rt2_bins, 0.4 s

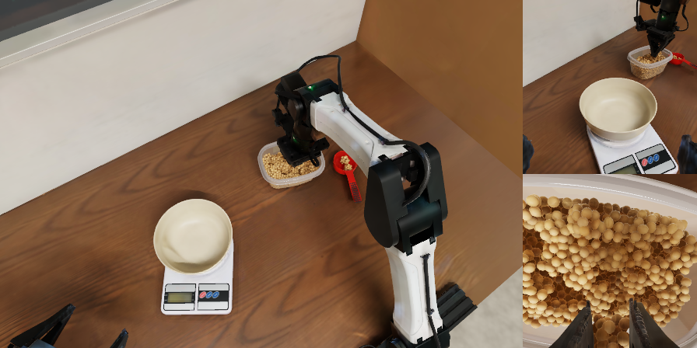R 454 -317 87, 8 -2 -100, -14 -99 1, 20. L 311 173 262, 55 -80 -24, -82 -57 0, 88. Camera 146 -7 792, 40 -27 -88, -55 -84 0

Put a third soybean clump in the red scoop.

0 113 92 146 126 125 117 204 128 128 128 128 128 128 4
